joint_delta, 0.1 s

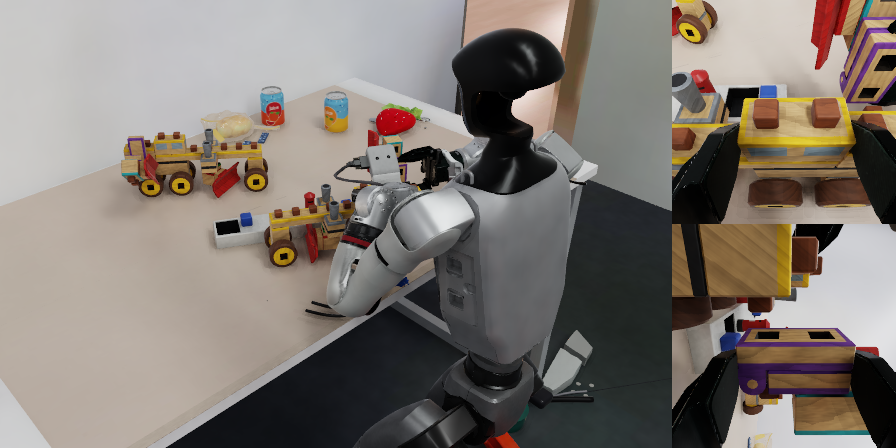R joints -44 -51 19 42 -83 -81 -46, 305 -107 109, 27 96 0, 0 0 100, 63. L joints -37 20 -28 -44 -86 63 73, 280 -14 117, 81 -40 -43, -44 -90 1, 63. Camera -525 738 754, 65 -54 -54, -64 -77 -1

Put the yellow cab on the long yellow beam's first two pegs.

R510485551477566534518486 L501498500506487502509486
